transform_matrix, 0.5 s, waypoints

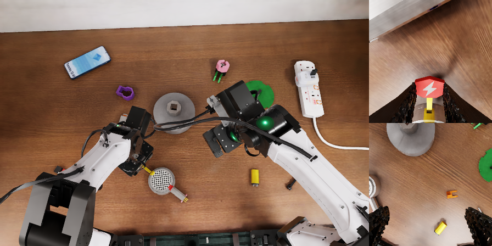R 279 -86 177, 29 18 -94, 51 -86 0, 93. L 243 166 25, 0 1 -100, 77 -64 0, 35. Camera 33 24 906, 35 0 -94, -4 -100 -1
right matrix: 0.811 0.507 0.291 0.279 0.475 -0.862 0.177 -0.086 0.341 -0.005 -0.940 0.177; gripper: 0.093
left matrix: 0.642 0.767 -0.001 0.243 0.767 -0.642 0.005 0.166 0.004 -0.004 -1.000 0.025; gripper: 0.035

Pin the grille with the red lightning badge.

right matrix: 0.811 0.507 0.292 0.279 0.476 -0.862 0.175 -0.086 0.340 -0.003 -0.940 0.177
left matrix: 0.642 0.767 0.000 0.241 0.767 -0.642 -0.004 0.163 -0.003 0.002 -1.000 0.025; gripper: 0.022
